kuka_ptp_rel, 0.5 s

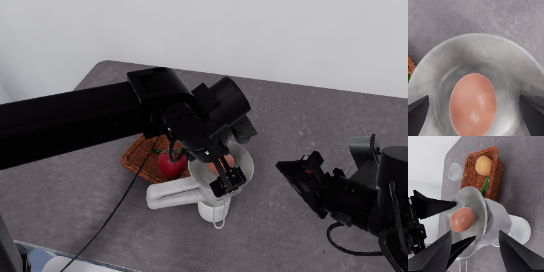R joints 13 44 43 -30 -30 49, 243 -160 250, 62 63 -47, -1 -59 -81, 46. L joints -53 104 100 -59 -7 7, 284 -40 199, 33 -27 -91, -82 -55 -14, 85. Camera -24 -58 631, 65 11 -75, 17 -99 0

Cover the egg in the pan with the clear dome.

R: GRIP(46.1)
L: PTP_REL {A1 3.52, A2 -7.85, A3 -0.65, A4 -4.00, A5 -0.68, A6 -0.68}
L: GRIP(87.8)
